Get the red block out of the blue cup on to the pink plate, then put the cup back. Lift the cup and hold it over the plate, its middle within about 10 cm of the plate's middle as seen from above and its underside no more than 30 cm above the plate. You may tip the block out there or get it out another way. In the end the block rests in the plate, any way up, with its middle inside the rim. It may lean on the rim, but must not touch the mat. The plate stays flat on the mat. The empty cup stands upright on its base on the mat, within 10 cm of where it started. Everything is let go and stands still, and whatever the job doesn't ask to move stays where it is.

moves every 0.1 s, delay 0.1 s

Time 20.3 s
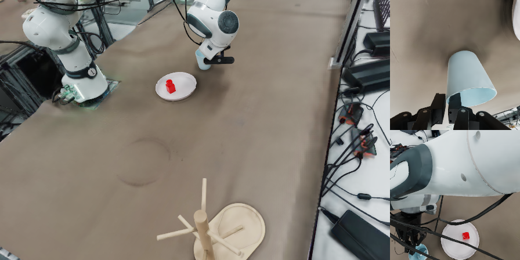C548 R501665514483570569402486490004e421539470

R501500501
R501500501
R501500501
R501500501
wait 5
R500500500500500500524
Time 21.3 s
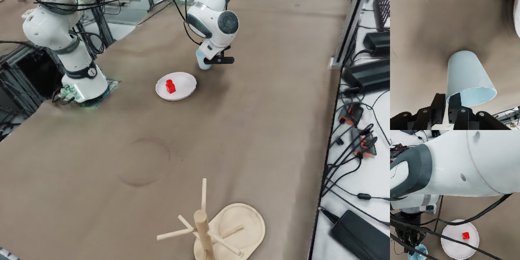C548 R501665514484570570401486491004e421539470

R500500500500500500524
R500500500500500500523
R500500500500500500516
R500500500500500500510
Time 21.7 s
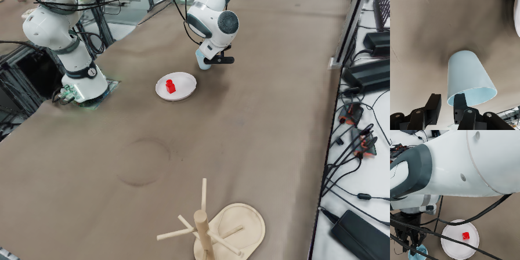C548 R502665514484570570401486491024e421539470

hold
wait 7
R500489496
R500477492
R501458480500500500536
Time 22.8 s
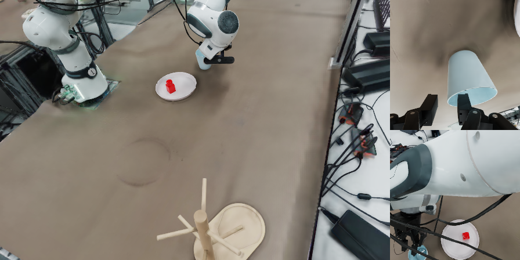C548 R502665514484570570401486491028e420538470

R500441469500499500536
R497435458500498501534
R495438451499498501527
R492458463499498502521
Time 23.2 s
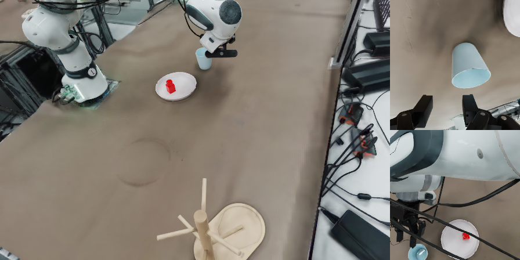C548 R505652507486570570401488493045e416535469

R490477478499498502515
R489491491499497502509
R488497498499496503500
R488497498499496503500
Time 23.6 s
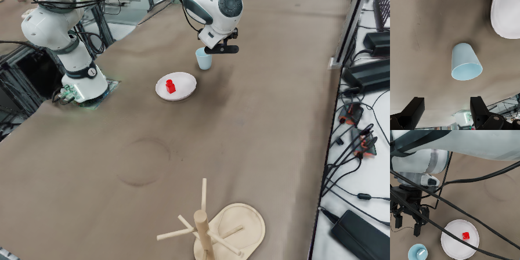C548 R506644500487570571401488494063e413532467

R489497498499497502500
R490497498498497502500
R490497498498497502500
R490497498498497502500
R491497497499497502500
R491497497499497502500
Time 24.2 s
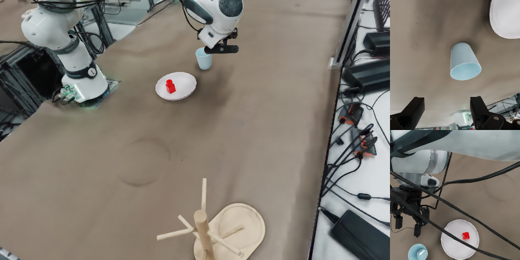C548 R505644500486570570401488493063e413532467

R492497497499498502500
R493496497
R493496497
R493496497
R493496497
R493496497
R495496498
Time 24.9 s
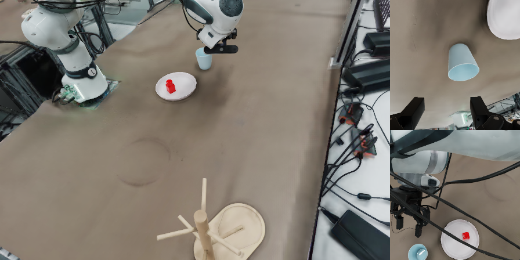C548 R504644500484570570401486492063e413532467

R497496498
R498497499
hold
hold
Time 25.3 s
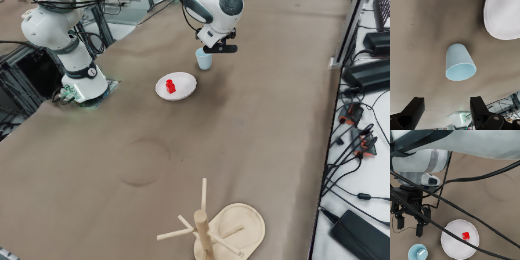C548 R503643499484570570401486491063e413532467

hold
hold
hold
hold
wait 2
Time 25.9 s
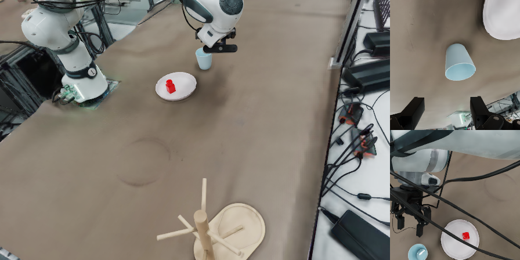C548 R503643499484570569401486491063e412532468

hold
hold
hold
hold
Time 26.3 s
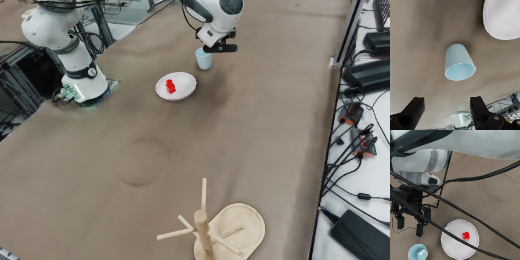C548 R503643499484570569401486491063e412532468

hold
hold
hold
hold
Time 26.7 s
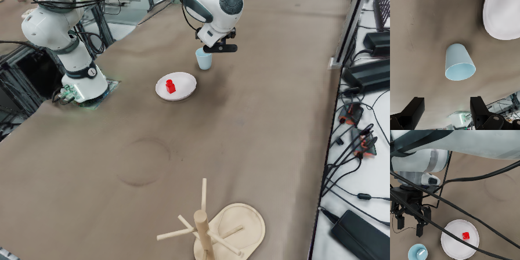C548 R503643499484570569401486491063e412532468

done
